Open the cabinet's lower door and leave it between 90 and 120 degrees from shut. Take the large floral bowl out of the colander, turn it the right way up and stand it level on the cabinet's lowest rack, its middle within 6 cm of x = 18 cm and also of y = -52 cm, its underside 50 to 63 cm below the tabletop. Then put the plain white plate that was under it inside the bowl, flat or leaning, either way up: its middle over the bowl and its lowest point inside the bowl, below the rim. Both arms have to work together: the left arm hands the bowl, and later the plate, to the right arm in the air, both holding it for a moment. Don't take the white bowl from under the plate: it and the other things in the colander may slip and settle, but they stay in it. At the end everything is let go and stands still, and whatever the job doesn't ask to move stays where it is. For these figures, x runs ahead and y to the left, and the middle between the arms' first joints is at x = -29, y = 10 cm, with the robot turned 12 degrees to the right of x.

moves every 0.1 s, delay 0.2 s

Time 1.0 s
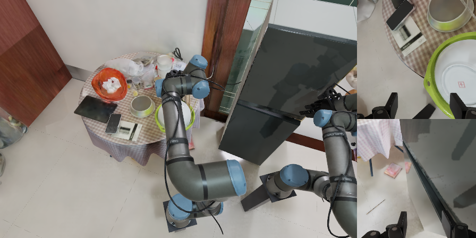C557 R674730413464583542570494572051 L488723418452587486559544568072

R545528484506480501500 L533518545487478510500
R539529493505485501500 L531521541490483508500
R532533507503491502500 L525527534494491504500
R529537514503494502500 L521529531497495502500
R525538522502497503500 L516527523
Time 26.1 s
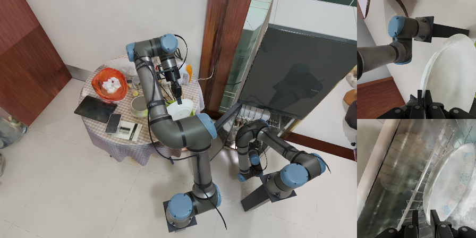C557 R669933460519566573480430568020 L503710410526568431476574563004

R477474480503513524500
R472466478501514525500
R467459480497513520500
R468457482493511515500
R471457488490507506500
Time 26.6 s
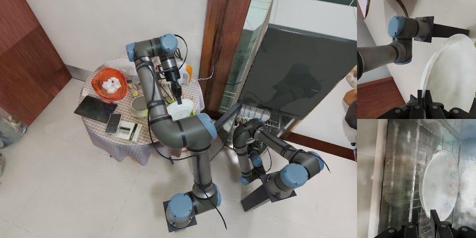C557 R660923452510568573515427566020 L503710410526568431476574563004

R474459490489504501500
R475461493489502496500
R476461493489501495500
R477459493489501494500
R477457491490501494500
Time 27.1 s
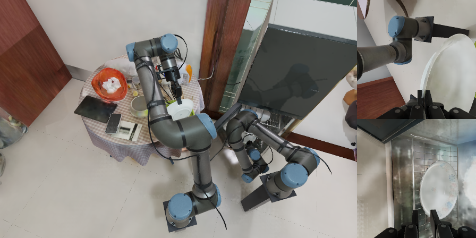C557 R648904446513579560526439575020 L503710410526568431476574563004

R475451489490502494500
R473447487491502494500
R472439484492502495500
R471435480494503495500
R471430477496503496500
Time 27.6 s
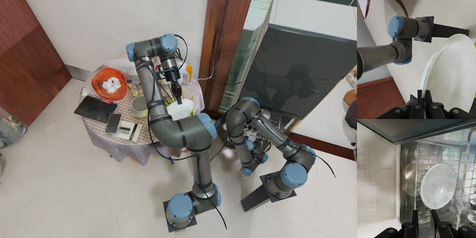C557 R637883441522586546522449583020 L503710410526568431476574563004

R470429475497502496500
R472430475498501497500
R472432475499500498500
R472431475501498498500 L503499500503502498496
R470429473503496498500 L505499500505504497496
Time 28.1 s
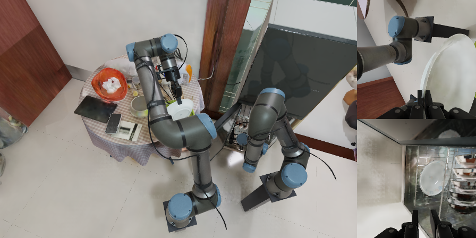C557 R625852430530587540522453586020 L503710410526568431476574563004

R469428473504494498514 L513497499510509494496
R469428473504493498514 L519495499513513492496
R469427474504491498512 L527494499520519487496
R470426473505489497500 L530495499523522485496
R471425473505487497500 L533499498526524483496
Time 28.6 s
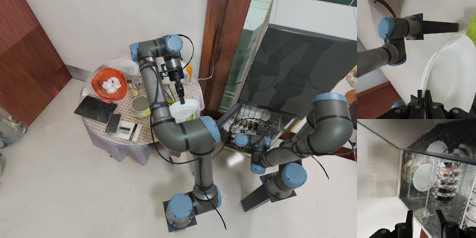C557 R612819417530584546513449585034 L508709410523575438490566575004

R473426472505487497500 L533502499526525483496
R475427472505486498500 L531507499527525483496
R477427472505485498500 L530510499527525483496
R479427472506483498500 L529513498527525483496
R481427472506483497500 L530514498527525483496
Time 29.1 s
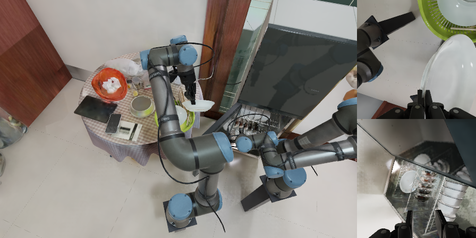C557 R600786404523578558493442581034 L522710411525589463535527590004

R483429472507482497500 L530518499526524484496
R483429472506482498500 L531522499525524484496
R486439476506484499500 L532530500524523485496
R489447480505486499500 L534534499524522486496
R493465487503490499500 L535541499523520486496
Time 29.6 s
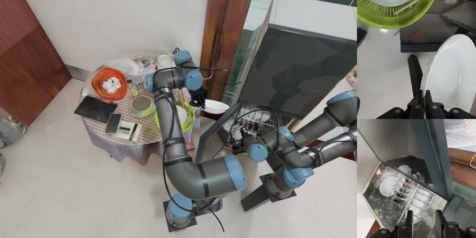C557 R592753391508571570469435570034 L536719410540591489568479570004

R495475490502493499500 L536544499522520486496
R498490496 L536546499521520487496
R499495498 L536544500520520488496
L531538499517517489496
L526532500515514490496
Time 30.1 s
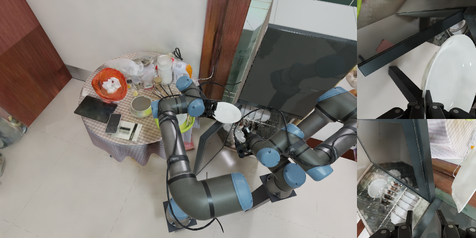C557 R589740386500568573460433562034 L552738411557582504577445532004

L517522500510509493496
L512515500507506496496
L505507500503503498496
L503503499
hold
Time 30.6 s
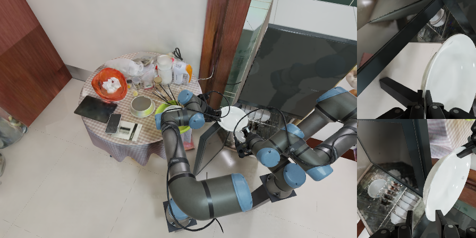C557 R589740386500568573460433562034 L561750411567574508573432506004

hold
hold
R500502503
R500505506
R500512512499500499500
R500516517498500498500
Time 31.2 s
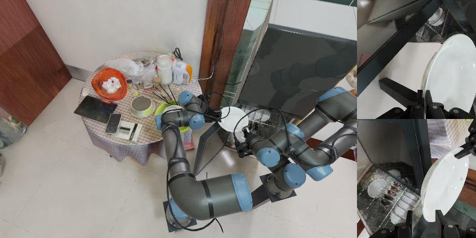C557 R589741387500568573460433562034 L561751411568573508573432506004

R500518520
R500518519
R501516516
R501513513
R501509509500500499466
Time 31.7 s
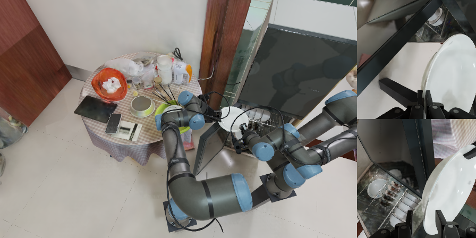C557 R589748395501569572459435563034 L561750411568573508573432506004

R500506506500500499466
R500503503500500499469
R500501501500500500486
hold
R500501500500500500495
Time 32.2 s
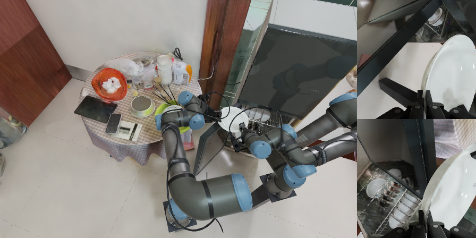C557 R589751397502569572458435563004 L561750411568573508573432506004

R500501500500500500495
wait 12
L499500500500500500528
L499499500500500500528
L495494500500500500528
L491490500500500500515
R501501501500501501495 L483482499
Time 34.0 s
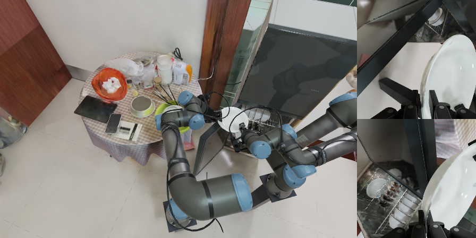C557 R589751397502569572458435563004 L561750410568573508573432506024

R502502501500502501495 L478477498
R508512502498509502495 L473467498
R514521503497515503495 L471462497
R524538506495525505495 L471459497
R529548507495530506495 L472460497
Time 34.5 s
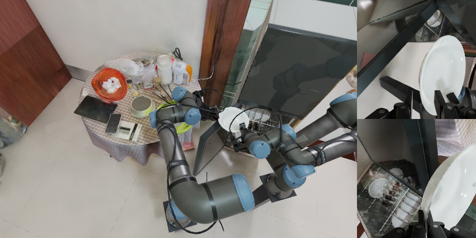C557 R591754398505570571463435567004 L553740410568573508573432506032

R534561508495534506495 L479470498
R534566509495534505495 L486480499
R532570510495531502495 L494492500
R529570511495527500495 L497497500
R526574512495521497495
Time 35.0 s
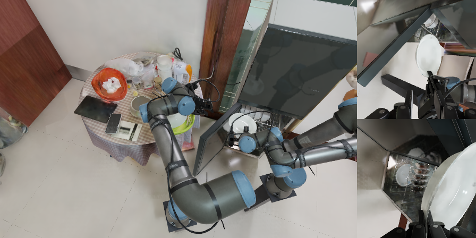C557 R605778402531577556505440580004 L543726408568573508573432506032

R524576513494517497495
R521576513493511497495
R519573513492508497495
R518572513491504498495
R518572514491502499495
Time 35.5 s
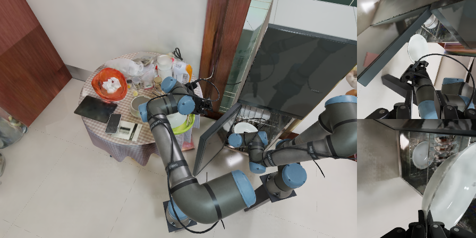C557 R616816408548580536527447581004 L543725408568573508573432506032

R518573514490499500495
R518574514490498501495
R518574515490495502495
R518573516490494504495
R518571517491492505495
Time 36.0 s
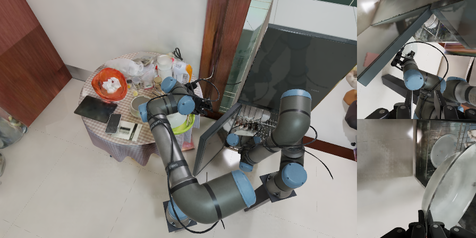C557 R624846414548584525526459587004 L543725408568573508573432506032

R519569517492492506495
R517559515495491505495
R515550513496492504495
R510533509498495503495
R507523506499497503495
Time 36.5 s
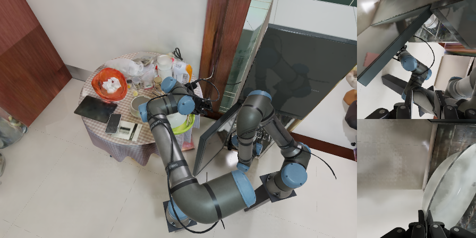C557 R631876422539590520517472594004 L543725408568573508573432506032

R502510503
R501505501
hold
hold
hold
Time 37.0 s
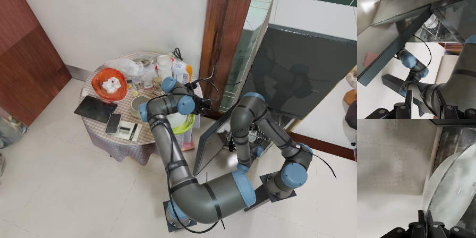C557 R634884424536591520514474595004 L543725408568573508573432506032

R502506503501499501495
R505512506501498501495
R513527512503496503495
R518537517505495505495
R523546521508494507495
R524547523510494507495
R524543521511495506495
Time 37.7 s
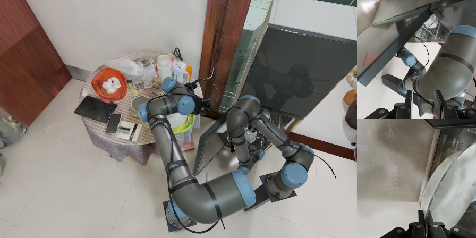C557 R638894428530592526511470595004 L543725408568573508573432506032

R523538518511496506495
R521534516512498506495
R521533516514498506495
R521531517515499505495
R522530518516498504495
